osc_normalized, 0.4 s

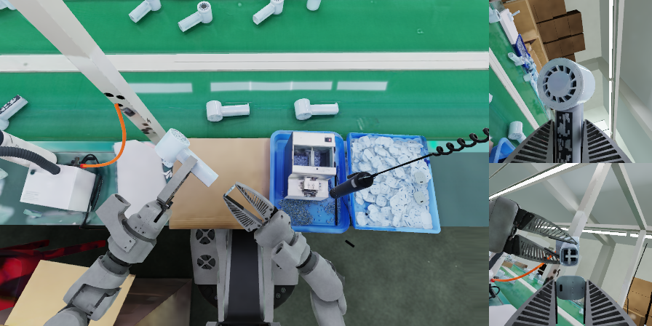R 298 25 211, 63 72 30, 60 -69 39, 36. L 355 122 273, 82 -57 7, -21 -19 96, 35. Camera 203 -10 792, 29 2 -96, 1 -100 -1

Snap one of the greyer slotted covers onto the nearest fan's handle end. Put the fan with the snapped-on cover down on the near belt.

[0.000, 0.005, 0.003, 0.005, -0.012, 0.006, 0.69, 0.002, -0.005, -0.007, -0.006, 0.004, 0.005, 0.70]
